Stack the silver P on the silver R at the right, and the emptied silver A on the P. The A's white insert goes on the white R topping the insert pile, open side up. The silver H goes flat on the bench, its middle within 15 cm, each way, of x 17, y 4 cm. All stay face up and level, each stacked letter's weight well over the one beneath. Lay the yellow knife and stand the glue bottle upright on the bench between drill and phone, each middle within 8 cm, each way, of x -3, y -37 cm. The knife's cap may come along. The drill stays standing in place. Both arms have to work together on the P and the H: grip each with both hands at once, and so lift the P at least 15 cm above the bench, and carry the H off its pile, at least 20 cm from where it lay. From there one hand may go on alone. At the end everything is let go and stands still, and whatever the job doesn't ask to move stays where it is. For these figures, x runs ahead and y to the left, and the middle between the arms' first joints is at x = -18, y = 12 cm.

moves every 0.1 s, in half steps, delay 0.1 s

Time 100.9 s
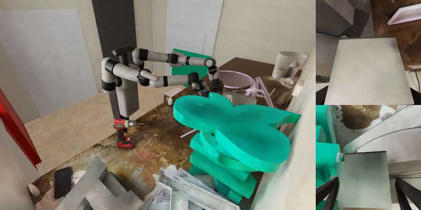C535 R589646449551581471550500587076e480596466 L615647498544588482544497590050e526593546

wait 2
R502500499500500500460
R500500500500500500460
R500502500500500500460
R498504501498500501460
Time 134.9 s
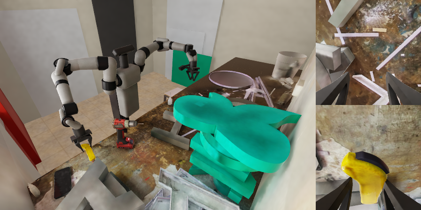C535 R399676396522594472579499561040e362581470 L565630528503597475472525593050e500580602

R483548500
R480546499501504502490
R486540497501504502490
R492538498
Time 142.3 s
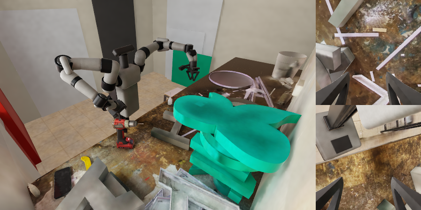C535 R437664472517581556571451550064e370575461 L565630528503597475472525593050e500580602

R559484535513482494500e530530437
R561486526510484493500
R566486526508484494500
R562490528508486497500
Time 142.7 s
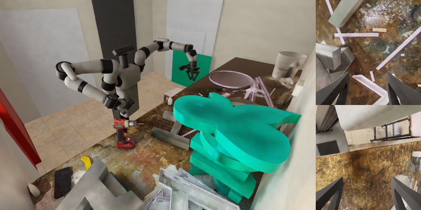C535 R449661479514575565563443553064e377580449 L565630528503597475472525593050e500580602

R562492531509488499500
R561494529508488502500
R561496529507488503500
R562496531505490504500
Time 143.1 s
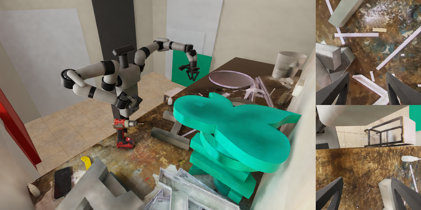C535 R462658485508571570558440554064e388586437 L565630528503597475472525593050e500580602

R561496534504492507500
R561500534504494509500
R562502535502496511500e579526474
R561504536501498512500e580524480
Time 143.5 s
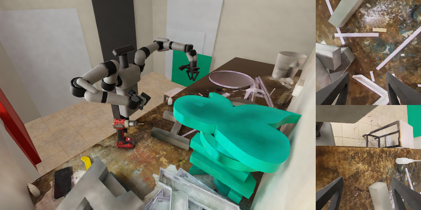C535 R474658492501568573560441554064e402593429 L565630528503597475472525593050e500580602

R561502536497496514500
R562502538498498516500
R562504538497500517500
R558506540497500517500
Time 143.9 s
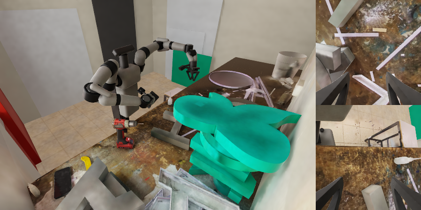C535 R486660499493568573567449554064e417599426 L565630528503597475472525593050e500580602

R558506540495502518500e574540499
R557508541496502519500e573542504
R553510544500504522500
R554514541496504522500
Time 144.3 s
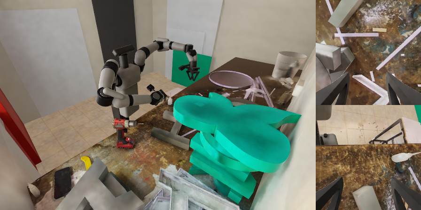C535 R499661506486569571574460554064e432605426 L565630528503597475472525593050e500580602

R555510543495504521500
R555506545496504519500
R551508543496504519500e564538527
R548508540497506517500e558538529
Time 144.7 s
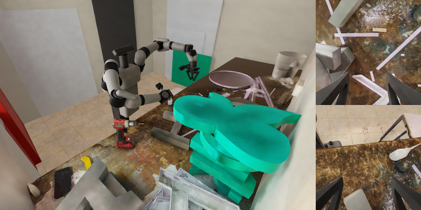C535 R510664514478569569581474552064e447610431 L565630528503597475472525593050e500580602

R546510539498506516500
R542510534498504516500
R541506533497504514500
R536504531497504514500
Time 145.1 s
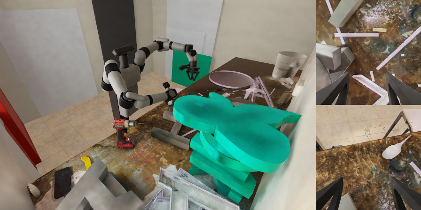C535 R519666521474568569586484549064e457616437 L565630528503597475472525593050e500580602

R533504531498504511500
R532504527499504510500
R530504523498504508500
R527502523498504508500
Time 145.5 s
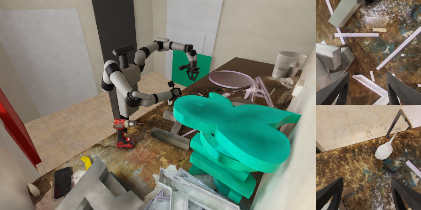C535 R526668526471567568589492546064e465618443 L565630528503597475472525593050e500580602

R524502522500504507500
R523502520500502507500
R521504517499502506500
R514502510
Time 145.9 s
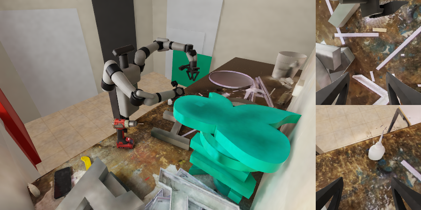C535 R531669530469566568590496544064e469620448 L565630528503597475472525593050e500580602

R511500509499502503500
R516502506
R514502507499502503500
R508500504
